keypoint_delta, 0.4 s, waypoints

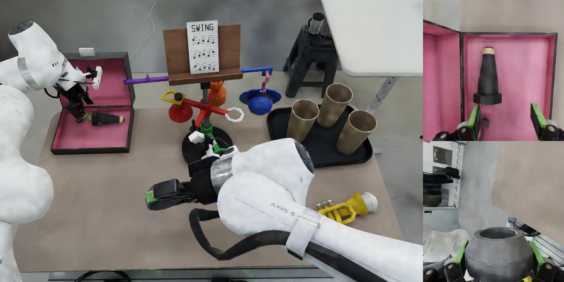R -120 675 274, -82 57 0, 56 80 23, 83. L -434 864 680, 20 98 -3, 10 -5 -99, 70. Camera 982, -1 84 54, 100 1 0

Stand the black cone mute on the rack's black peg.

R512502479514511520460450511 L493517525472507509484500501
